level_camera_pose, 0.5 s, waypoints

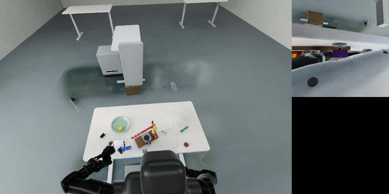R 5 1208 301, -44 50 75, -86 0 -50, 22, tips -26 117 185, -32 165 206, -38 125 157, -59 130 148, -79 136 140. L -217 1144 373, 44 89 -12, 4 11 99, 27, tips 10 115 197, 12 176 203, 23 127 151, 45 133 146, 66 138 140. Camera 1238, -2 76 65, 100 2 0
R501802325456550575414500450022t500500500i500500500m500500500r500500500l500500500 L446786343544589488504511599027t500500500i500500500m500500500r500500500l500500500

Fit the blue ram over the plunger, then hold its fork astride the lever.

R501802325456550575414500450000 L466777343585552508491500600000
